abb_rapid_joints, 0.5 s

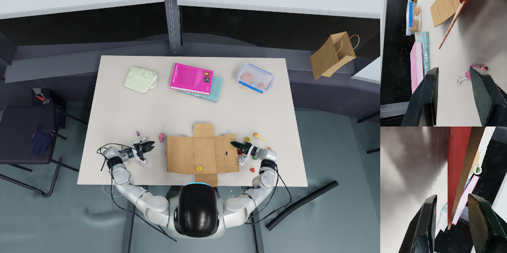R joints -52 -57 45 58 -97 -57 -60, 326 -203 55, 44 78 -45, 0 50 86, 27. L joints -59 66 -57 67 78 -88 60, 301 213 96, 45 -82 -36, -38 19 -91, 29. Camera 57 32 1079, 33 -1 -94, 2 -100 1
T_ROB_R: MoveAbsJ [-52.3,-56.7,44.8,57.6,-97.2,-57.0,-59.6], vmax, fine, tool0;
T_ROB_R: g_MoveTo 26.8;
T_ROB_L: MoveAbsJ [-59.4,66.0,-57.2,66.8,77.8,-88.2,59.9], vmax, fine, tool0;
T_ROB_L: g_MoveTo 29.3;

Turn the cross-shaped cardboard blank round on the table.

T_ROB_R: MoveAbsJ [-52.3,-56.8,44.9,57.5,-97.3,-56.8,-59.7], vmax, fine, tool0;
T_ROB_R: g_MoveTo 0.0;
T_ROB_L: MoveAbsJ [-49.3,67.5,-53.4,67.7,41.4,-89.6,30.5], vmax, fine, tool0;
T_ROB_L: g_MoveTo 29.9;
